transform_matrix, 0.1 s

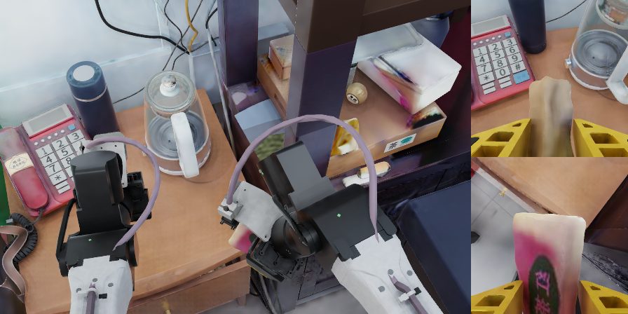R 196 -103 191, 37 15 -92, 62 -77 12, 37. L 382 80 177, 78 -15 -60, -18 -98 1, 28. Camera -98 55 916, 52 -19 -83, -34 -94 0
right matrix: 0.689 0.622 0.372 0.196 0.615 -0.774 0.154 -0.103 0.383 0.122 -0.915 0.191; gripper: 0.037
left matrix: 0.595 -0.176 0.784 0.382 -0.094 -0.984 -0.149 0.080 0.798 0.015 -0.603 0.177; gripper: 0.028

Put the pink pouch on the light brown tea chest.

right matrix: 0.691 0.557 0.461 0.194 0.569 -0.812 0.129 -0.126 0.446 0.173 -0.878 0.221; gripper: 0.035
left matrix: 0.591 -0.311 0.745 0.393 -0.178 -0.950 -0.255 0.051 0.787 0.019 -0.616 0.183; gripper: 0.026
